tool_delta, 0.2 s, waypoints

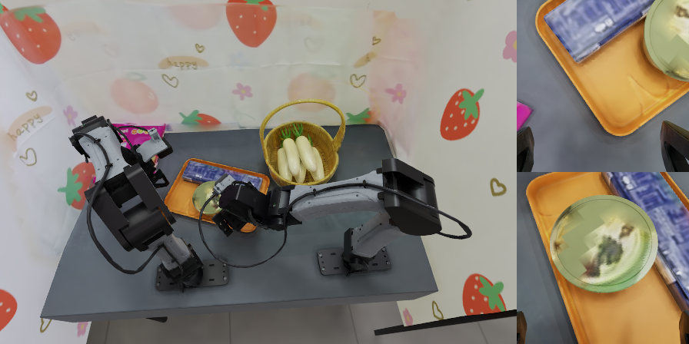R -98 731 347, -54 71 46, 65 0 76, 97. L -307 695 436, 31 92 25, 64 -1 -77, 82. Camera 841, -2 85 53, 100 2 0

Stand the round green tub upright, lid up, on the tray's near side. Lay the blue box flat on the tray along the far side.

R504499494500499498501 L500500500499501499501
